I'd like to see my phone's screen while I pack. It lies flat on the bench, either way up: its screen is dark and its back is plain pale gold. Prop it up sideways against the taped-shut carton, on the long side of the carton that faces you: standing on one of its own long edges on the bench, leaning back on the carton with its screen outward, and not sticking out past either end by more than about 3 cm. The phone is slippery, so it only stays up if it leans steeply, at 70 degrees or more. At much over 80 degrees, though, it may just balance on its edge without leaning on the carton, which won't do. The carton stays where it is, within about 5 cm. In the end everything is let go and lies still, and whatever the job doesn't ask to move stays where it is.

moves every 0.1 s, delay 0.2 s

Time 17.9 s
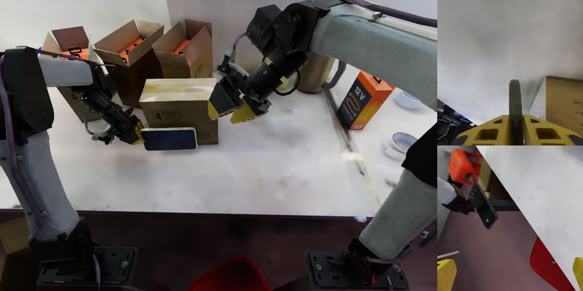C551 R502576331430567476547569554093 L438631356555583489492518598010

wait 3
L499501503
L499503506
L499506509
L499511510
L500513507
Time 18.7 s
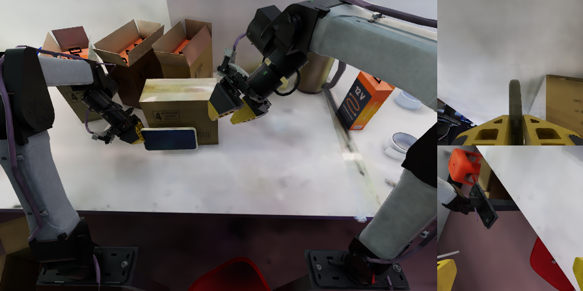C551 R502576331430567476547569554093 L438631357554583489492518598010

L500514506
L500511505
L500508505
L500506505
L500505504
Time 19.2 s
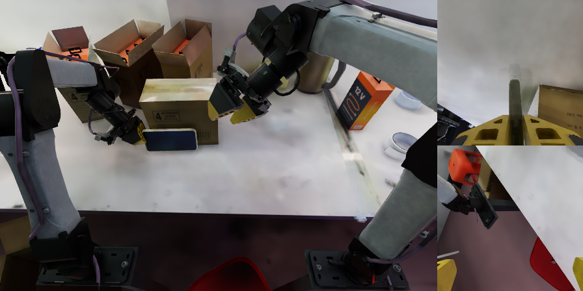C551 R502576331430567476547569554093 L438634358554583488492520598010

L500505503
L500504503
L500504503
L500504502
L500503501
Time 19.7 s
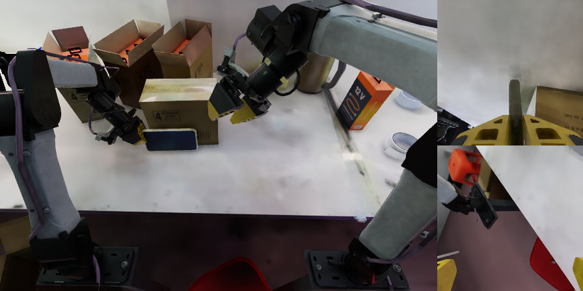C551 R502576331430567476547569554093 L438635359554583488492519598010

hold
hold
hold
L500501499499500500516
L500501499499500500516
L500501499500500500513
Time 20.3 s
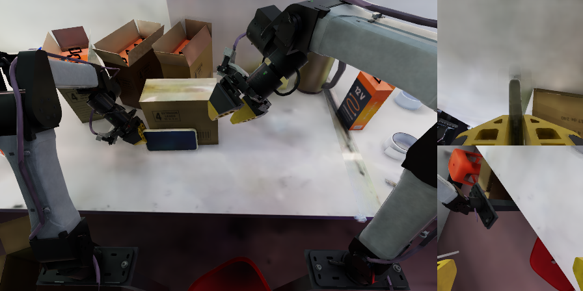C551 R502576331430567476547569554093 L438635359554583489492518598011

hold
L497499500
L493497500
L484491501
L475484501
L472484501
L475488498
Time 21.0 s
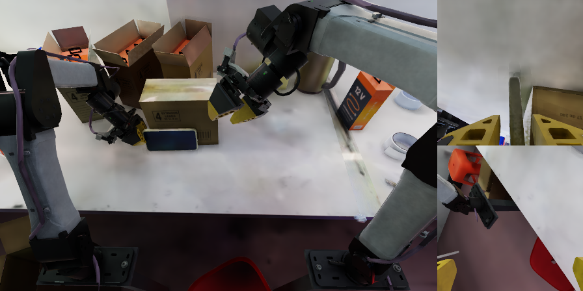C551 R502576331430567476547569554093 L437634360555583490493517598024

L485495494496501501500
L492499492496502501500
L494501493496502502500
L495501495497501502500
L495501496498501502500
